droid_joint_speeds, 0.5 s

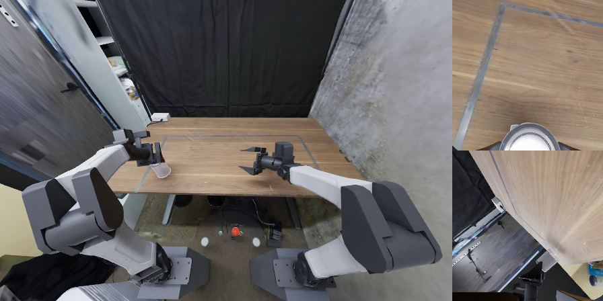R joints 8 95 52 10 -43 105, 387 -48 180, 52 76 -40, -68 9 -72, 74. L joints 25 101 77 -28 17 9, 409 392 118, 65 -2 -76, 12 -98 13, 66. Camera 4 15 642, 69 2 -73, 2 -100 -1

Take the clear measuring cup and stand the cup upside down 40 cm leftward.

[0.00, -0.01, 0.00, 0.00, 0.01, 0.00, 0.01, 0.01, 0.02, -0.09, 0.12, 0.03, 0.03, 0.28]
